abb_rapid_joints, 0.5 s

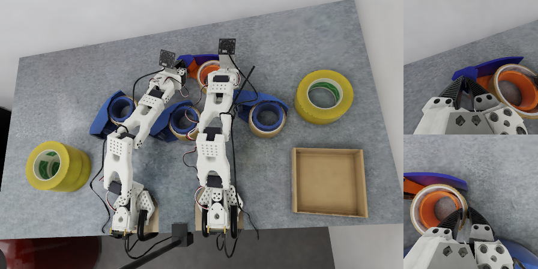R joints 5 34 -12 38 -88, 318 -171 44, 52 -7 -85, -15 -99 -1, 6. L joints 18 56 -32 6 -90, 363 -46 61, 81 -35 -48, -42 -91 -3, 0. Camera -19 -200 700, 26 18 -95, -4 -98 -19
T_ROB_R: MoveAbsJ [4.9,34.0,-12.1,38.4,-87.5], vmax, fine, tool0;
T_ROB_R: g_MoveTo 6.1;
T_ROB_L: MoveAbsJ [17.6,56.2,-32.3,6.4,-89.6], vmax, fine, tool0;
T_ROB_L: g_MoveTo 0.0;

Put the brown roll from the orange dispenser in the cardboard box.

T_ROB_R: MoveAbsJ [5.0,34.6,-27.7,54.2,-89.1], vmax, fine, tool0;
T_ROB_R: g_MoveTo 0.0;
T_ROB_L: MoveAbsJ [17.6,56.5,-32.7,8.2,-89.9], vmax, fine, tool0;
